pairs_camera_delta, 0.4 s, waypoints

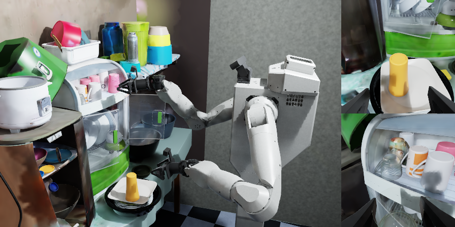R -269 -139 1682, -99 12 5, 0 -34 94, 53. L -74 282 1611, -88 11 46, 41 -31 86, 70. Base. Head -7 36. Camera 1116, 0 -94 -34

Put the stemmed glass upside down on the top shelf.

R: position x=-17 y=-34 z=-14 rotation rx=+0.4 ry=+2.6 rz=+0.2 grip=-13 | L: position x=+0 y=+0 z=+0 rotation rx=+0.0 ry=+0.2 rz=-0.5 grip=+1 | base forward=+0 left=+0 turn_left=+0.0
